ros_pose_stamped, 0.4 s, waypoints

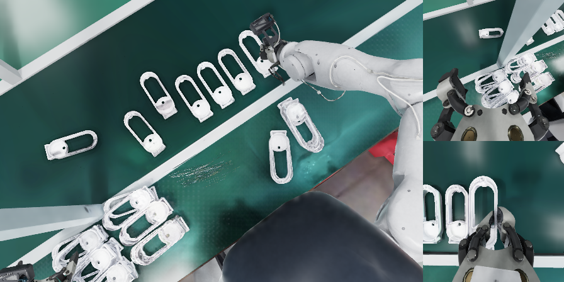R 555 -394 52, 63 0 -78, 0 -100 0, 6. L 347 442 243, 74 -33 -59, -38 -92 3, 121. Camera 239 29 1196, 13 -9 -99, -56 -83 0
right_pose: {position: {x: 0.5546, y: -0.3935, z: 0.0519}, orientation: {x: 0.943, y: -0.001, z: 0.333, w: 0.001}}
right_gripper: {position: 0.0056}
left_pose: {position: {x: 0.3473, y: 0.4420, z: 0.2429}, orientation: {x: 0.877, y: -0.167, z: 0.439, w: 0.103}}
left_gripper: {position: 0.1206}

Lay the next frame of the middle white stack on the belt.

right_pose: {position: {x: 0.5549, y: -0.3915, z: 0.0449}, orientation: {x: 0.943, y: -0.001, z: 0.333, w: -0.001}}
right_gripper: {position: 0.0002}
